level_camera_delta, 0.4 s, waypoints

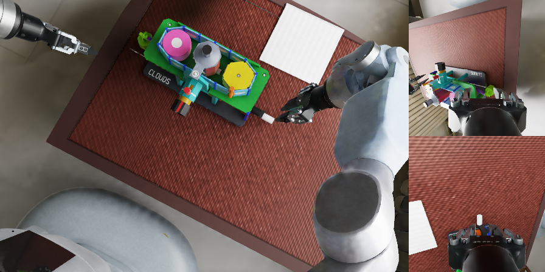R 182 1035 210, -47 88 -7, -46 -31 -83, 32. L -254 926 333, 57 82 1, -72 50 49, 53. Camera 1118, 0 99 15, 100 0 0

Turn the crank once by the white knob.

R509484503500500499501 L500500500500500500501
